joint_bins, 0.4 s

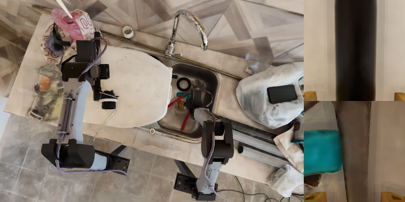R joints 14 143 74 -5 11 22, 437 -151 -151, 31 -10 -94, -19 -98 5, 40. L joints 15 109 98 -61 -9 0, 412 366 162, 26 24 -93, 30 -94 -16, 58. Camera 258 67 858, 12 3 -99, 26 -97 0

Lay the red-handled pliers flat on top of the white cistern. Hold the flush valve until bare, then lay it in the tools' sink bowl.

128 128 129 129 129 128 0 128 128 128 128 128 128 0
